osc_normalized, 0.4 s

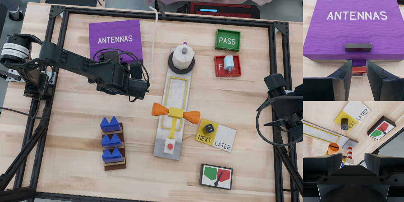R -81 -287 241, -24 52 -82, -91 -42 0, 41. L 106 183 77, 67 11 -74, 17 -99 0, 20. Camera -258 27 964, 26 2 -97, 8 -100 0

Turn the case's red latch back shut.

[0.000, 0.000, 0.000, 0.000, 0.000, 0.000, -0.05, 0.008, 0.006, 0.016, 0.184, 0.153, -0.173, 0.51]
